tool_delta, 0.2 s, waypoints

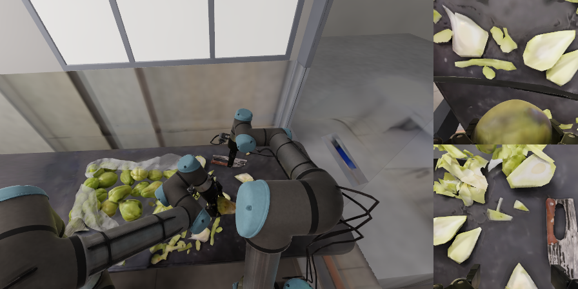R 66 796 659, -14 99 0, 22 3 98, 87. L 11 817 404, 41 91 -9, 22 0 98, 83. Camera 974, -1 71 70, 100 1 0

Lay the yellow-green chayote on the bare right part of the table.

R471400468500513500501 L500500500500500500460
